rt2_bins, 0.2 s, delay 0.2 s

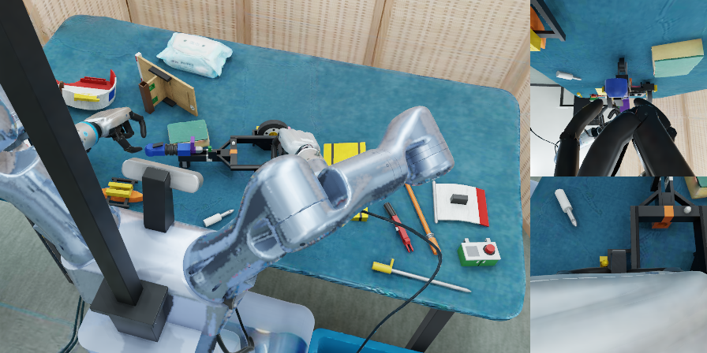R 381 -102 85, -20 60 -77, 95 32 0, 13, tips -5 100 108, -24 111 137, -25 80 84, -39 82 69, -57 80 62. L 352 214 96, 15 -82 -55, 98 18 1, 35, tips 28 92 117, 56 120 141, 46 80 85, 53 84 62, 67 80 48. Camera -353 -277 1058, 57 15 -80, 27 -96 1

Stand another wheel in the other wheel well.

0 128 128 124 128 128 128 255 128 128 128 128 128 128 128 128 128 128 128 128 128 128 128 128 128 128 128 128 128 153 128 128 128 128 128 128 128 128 128 128 128 128 128 128 128
